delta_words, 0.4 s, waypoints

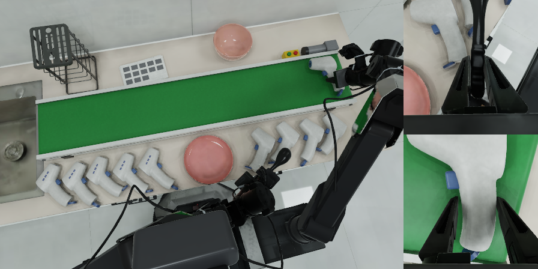R 481 786 415, -15 89 42, 94 0 33, 40. L 186 749 55, 54 66 52, 70 -2 -71, 15. Camera 855, 0 97 25, 100 0 0

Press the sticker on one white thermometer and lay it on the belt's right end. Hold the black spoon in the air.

R right 3 down 4 away 2 tipaway 1 open 20 L down 1 tipaway 0 close 15
